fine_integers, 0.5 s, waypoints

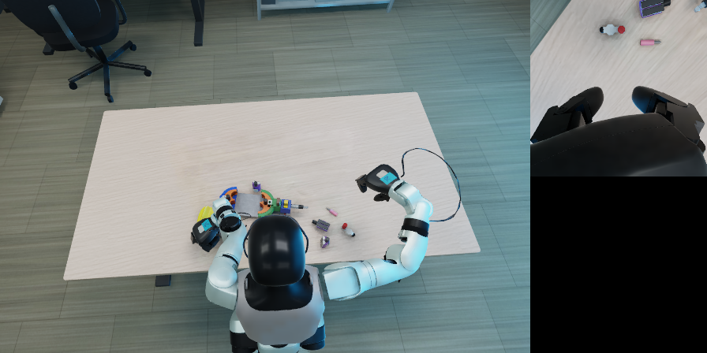R 280 -307 224, 0 1 -100, 70 72 1, 30, tips -11 63 126, -11 100 125, -47 42 56. L 218 240 12, -17 -3 -99, -21 98 1, 26, tips 11 62 126, 11 97 129, 46 40 54. Camera -112 27 1105, 47 -1 -88, -5 -100 -2
27955,-30720,22410,-11779,-29081,-125,3023,-1149,6252,12645,-1109,10050,12451,-4687,4236,5564,21837,24015,1239,3192,-29539,181,2650,1064,6217,12631,1133,9689,12949,4576,3963,5416

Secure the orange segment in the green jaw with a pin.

27944,-30717,22426,-11816,-29052,-19,3432,-1120,6418,12620,-1088,9973,12433,-4685,4238,5549,21597,23931,918,3342,-29427,237,0,889,7068,12433,934,8979,12724,4575,3963,5416
